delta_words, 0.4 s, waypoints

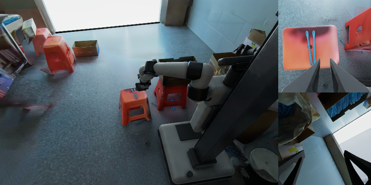R 664 572 853, -12 64 76, -87 -43 23, 89. L 16 965 921, -8 87 49, 98 -1 18, 22. Camera 1375, 0 74 67, 100 0 0

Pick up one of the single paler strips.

R close 1 L left 32 down 46 near 14 ccw 2 tipleft 1 close 2
